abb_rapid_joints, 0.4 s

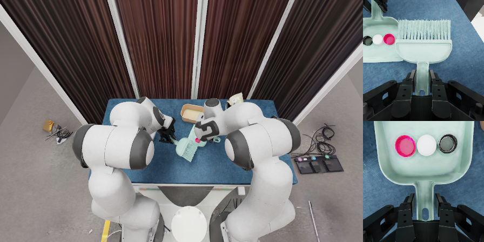R joints 23 18 -6 -134 -8 146 -90, 471 -119 55, -6 -13 -99, 93 -36 -1, 33. L joints -9 5 2 -144 -42 135 93, 416 119 112, -14 -46 -88, -93 35 -4, 21. Camera -127 34 1165, 54 3 -84, 6 -100 0
T_ROB_R: MoveAbsJ [22.8,18.0,-5.6,-134.4,-7.7,146.3,-89.8], vmax, fine, tool0;
T_ROB_R: g_MoveTo 33.0;
T_ROB_L: MoveAbsJ [-9.0,4.7,1.8,-144.3,-42.3,135.3,93.4], vmax, fine, tool0;
T_ROB_L: g_MoveTo 20.7;

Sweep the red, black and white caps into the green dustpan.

T_ROB_R: MoveAbsJ [19.0,18.0,-3.0,-136.9,-3.1,151.2,-94.6], vmax, fine, tool0;
T_ROB_R: g_MoveTo 0.0;
T_ROB_L: MoveAbsJ [-4.9,10.7,1.9,-147.2,-55.3,130.1,111.0], vmax, fine, tool0;
T_ROB_L: g_MoveTo 0.0;
